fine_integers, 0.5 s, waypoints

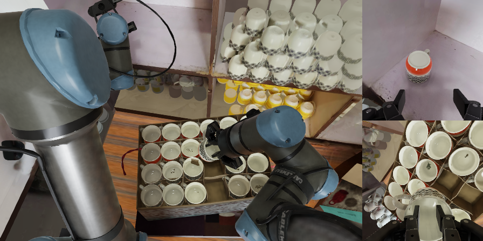R 338 -16 53, 16 36 -92, -71 -60 -36, 31. L 724 357 93, 64 33 -70, 53 -84 9, 79. Camera 74 -1 756, 44 11 -89, 12 -99 -6
33822,-1559,5347,-24985,11066,48,3069,72379,35731,9337,-26498,-8142,-11555,7911

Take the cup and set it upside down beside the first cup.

46048,1896,12649,-14126,15936,4052,7052,63677,23742,14989,-32570,-12177,-5094,7909
